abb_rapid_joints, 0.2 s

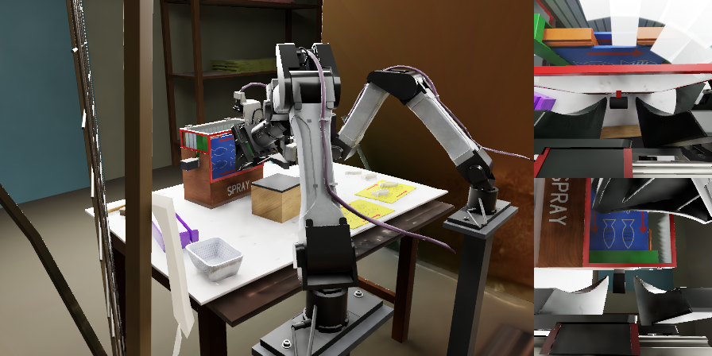R joints 13 134 72 63 -43 -90, 557 -86 123, 56 83 1, -2 0 100, 51. L joints -38 123 94 -11 -33 -24, 490 28 110, 85 3 -53, 4 -100 1, 57. Camera -345 777 427, 68 -67 -31, -71 -71 -1
T_ROB_R: MoveAbsJ [13.2,134.1,71.8,62.8,-42.8,-90.3], vmax, fine, tool0;
T_ROB_R: g_MoveTo 51.1;
T_ROB_L: MoveAbsJ [-38.0,122.6,93.8,-10.6,-32.9,-24.3], vmax, fine, tool0;
T_ROB_L: g_MoveTo 57.2;

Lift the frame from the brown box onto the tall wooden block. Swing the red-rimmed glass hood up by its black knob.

T_ROB_R: MoveAbsJ [13.1,134.1,71.9,62.0,-41.9,-90.3], vmax, fine, tool0;
T_ROB_R: g_MoveTo 50.5;
T_ROB_L: MoveAbsJ [-38.0,122.7,93.8,-10.5,-32.9,-24.2], vmax, fine, tool0;
T_ROB_L: g_MoveTo 55.8;
